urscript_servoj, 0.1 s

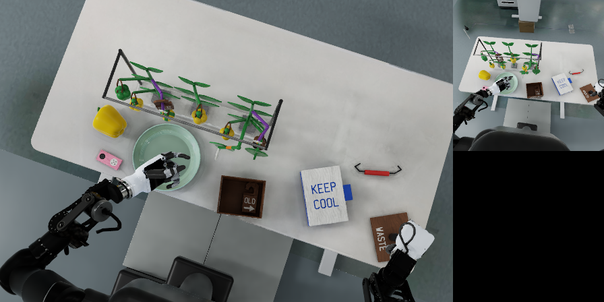R joints 66 -59 -21 79 -71 -7 -31, 402 -480 57, 7 16 -98, 90 -43 0, 70, tips -27 103 191, -29 191 205, -38 125 157, -59 130 148, -79 136 140. L joints 3 28 -68 -108 16 13 26, 382 146 197, 52 -79 32, 58 5 -81, 48, tips 9 108 197, 10 188 202, 23 127 151, 45 133 146, 66 138 140. Camera 279 -9 1560, 12 5 -99, 35 -94 0
servoj([1.1506, -1.0324, -0.3634, 1.3842, -1.2474, -0.1201, -0.5341]) # right
rq_move(67) # right
set_thumb([-0.027, 0.103, 0.191]) # right
set_index([-0.029, 0.191, 0.205]) # right
set_middle([-0.038, 0.125, 0.157]) # right
set_ring([-0.059, 0.130, 0.148]) # right
set_little([-0.079, 0.136, 0.140]) # right
servoj([0.0477, 0.4943, -1.1954, -1.8883, 0.2738, 0.2208, 0.4541]) # left
rq_move(125) # left
set_thumb([0.009, 0.108, 0.197]) # left
set_index([0.010, 0.188, 0.202]) # left
set_middle([0.023, 0.127, 0.151]) # left
set_ring([0.045, 0.133, 0.146]) # left
set_little([0.066, 0.138, 0.140]) # left

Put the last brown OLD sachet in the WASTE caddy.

rq_move(54) # right
set_thumb([-0.027, 0.104, 0.191]) # right
set_index([-0.029, 0.190, 0.205]) # right
servoj([0.0409, 0.4513, -1.2123, -1.8477, 0.1555, 0.2165, 0.4612]) # left
rq_move(107) # left
set_thumb([0.009, 0.109, 0.197]) # left
